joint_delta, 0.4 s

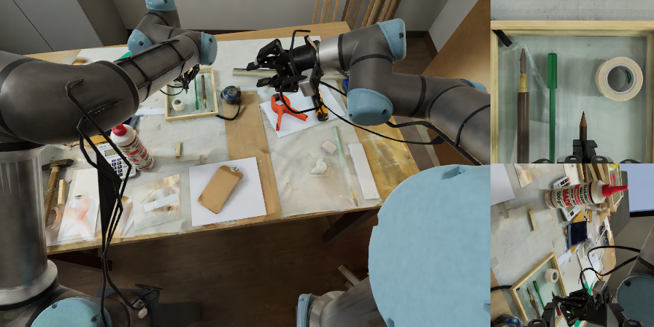R joints 83 -80 112 -135 -31 16, 573 -13 280, 23 84 -50, 13 48 87, 50. L joints 75 -45 71 -116 -90 -25, 764 246 45, 1 0 -100, -18 98 0, 6. Camera 65 -13 766, 46 3 -89, 4 -100 -2

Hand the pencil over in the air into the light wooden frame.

R500500500500500500501 L500505505492500500494
